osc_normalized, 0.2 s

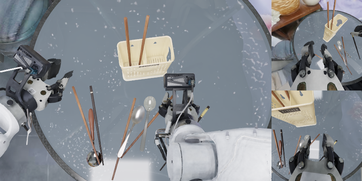R 397 -59 115, 71 12 -70, 12 -99 -4, 40. L 409 225 216, 75 -47 -47, -53 -85 0, 23. Camera 212 30 943, 22 2 -97, 10 -100 0

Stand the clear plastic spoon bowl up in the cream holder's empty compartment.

[-0.005, 0.136, -0.106, -0.016, 0.074, -0.094, 0.31, 0.000, 0.000, 0.000, 0.000, 0.000, 0.000, 0.60]
